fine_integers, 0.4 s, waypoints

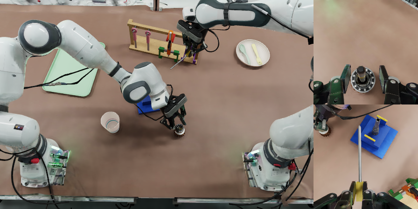R 419 -150 258, -19 18 -96, 70 72 0, 13. L 117 -116 88, -48 -50 -71, -73 68 1, 45. Camera -262 6 1100, 44 -1 -90, 1 -100 2
41925,-15003,25799,-10877,-26775,-1440,1335,11697,-11626,8776,9588,-22006,3774,4531

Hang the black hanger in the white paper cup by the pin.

41869,-14943,25797,-10881,-26801,-1426,33,11992,-12081,8733,9691,-21931,4072,4578
